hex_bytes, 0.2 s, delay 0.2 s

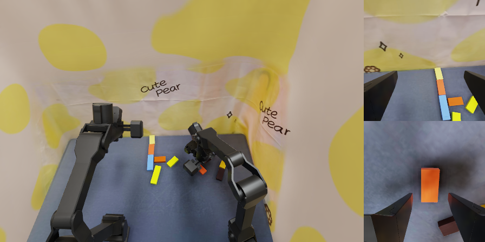R 84 821 391, 0 100 1, 75 0 67, 45. L -238 589 453, 3 65 76, 100 0 -4, 86. Camera 877, -1 78 63, 100 1 0

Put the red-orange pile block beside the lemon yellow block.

8017FD8C17F87FF7FF76D800800800800800800015
